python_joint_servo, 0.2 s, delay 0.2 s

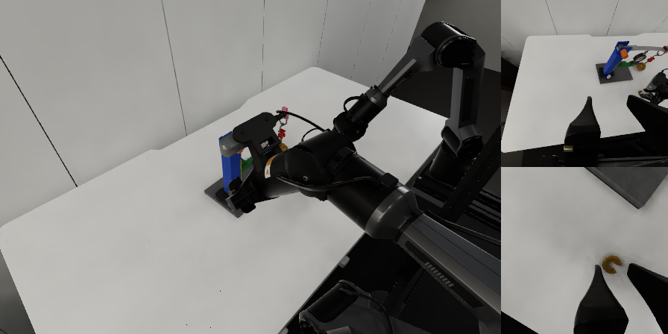R joints 46 113 -50 -15 20 21, 257 -60 23, 19 14 -97, 60 -80 0, 42. L joints -12 45 -41 0 49 -6, 222 257 292, 64 -9 -76, -10 -99 3, 62. Camera -30 517 686, 50 -52 -69, -72 -69 0
right.servo_j([0.802, 1.965, -0.875, -0.266, 0.348, 0.374])
right.gripper.move(0.042)
left.servo_j([-0.203, 0.793, -0.718, 0.008, 0.855, -0.110])
left.gripper.move(0.062)

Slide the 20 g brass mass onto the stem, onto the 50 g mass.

right.servo_j([0.801, 1.997, -0.875, -0.319, 0.300, 0.418])
left.servo_j([-0.194, 0.804, -0.720, 0.000, 0.857, -0.095])
